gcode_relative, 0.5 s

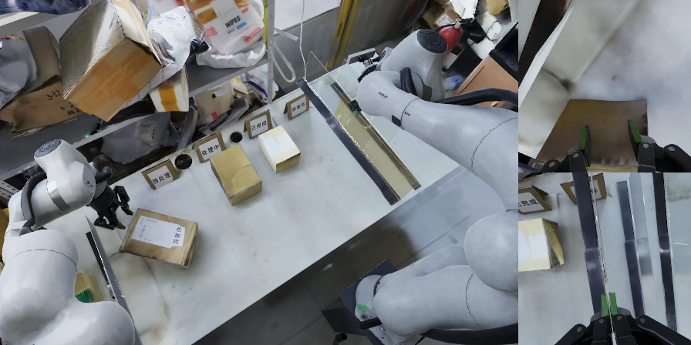R 478 -523 269, 24 5 -97, -7 -99 -7, 3. L 630 239 90, -33 -6 -94, 67 -72 -19, 48. Camera 151 44 1106, 34 -23 -91, -55 -84 0

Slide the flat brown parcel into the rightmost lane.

T1 G91 G1 X-0.2 Y-104.7 Z-0.3 A0.0 B0.0 C0.0 S0.0
T2 G91 G1 X-24.2 Y-28.9 Z-10.7 A-0.1 B0.0 C-3.0 S47.9
